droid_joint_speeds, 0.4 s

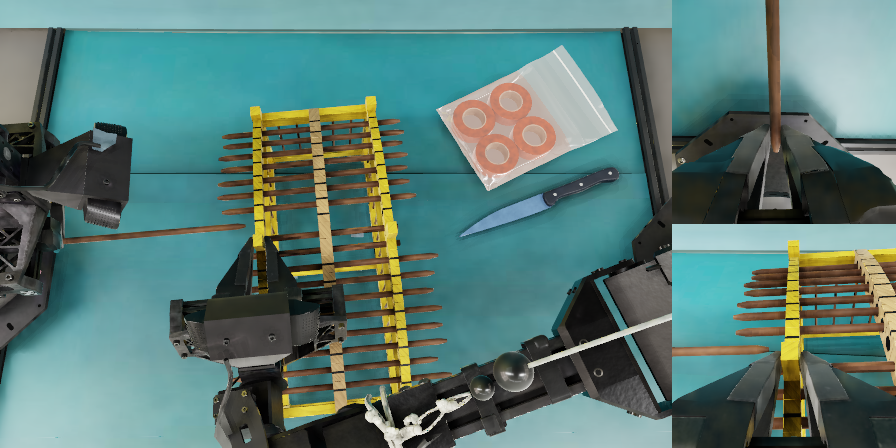R joints 22 49 -37 -69 99 108, -3 84 190, 94 12 -31, 11 -99 -5, 9. L joints 10 -33 45 -5 79 6, 9 289 177, -9 1 -100, -99 -9 9, 4. Camera -135 6 694, 29 1 -96, 0 -100 -1

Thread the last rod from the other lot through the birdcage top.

[0.00, -0.01, 0.01, 0.01, -0.02, 0.00, 1.00, -0.01, 0.09, -0.06, 0.00, -0.03, -0.01, 1.00]
